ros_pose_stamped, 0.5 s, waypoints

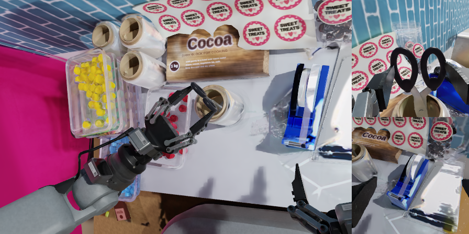R 275 -204 243, 75 23 -61, 28 -96 -3, 100. L 368 15 188, 63 -77 -9, -77 -64 -2, 60. Camera 292 -192 701, 8 45 -89, 3 -89 -45
right_pose: {position: {x: 0.2750, y: -0.2042, z: 0.2433}, orientation: {x: -0.890, y: -0.119, z: -0.433, w: 0.073}}
right_gripper: {position: 0.1004}
left_pose: {position: {x: 0.3678, y: 0.0146, z: 0.1881}, orientation: {x: 0.665, y: -0.323, z: 0.613, w: 0.279}}
left_gripper: {position: 0.0599}

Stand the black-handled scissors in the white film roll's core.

right_pose: {position: {x: 0.2749, y: -0.2045, z: 0.2431}, orientation: {x: -0.891, y: -0.120, z: -0.432, w: 0.073}}
right_gripper: {position: 0.1000}
left_pose: {position: {x: 0.3691, y: 0.0230, z: 0.1651}, orientation: {x: 0.669, y: -0.320, z: 0.613, w: 0.272}}
left_gripper: {position: 0.0197}
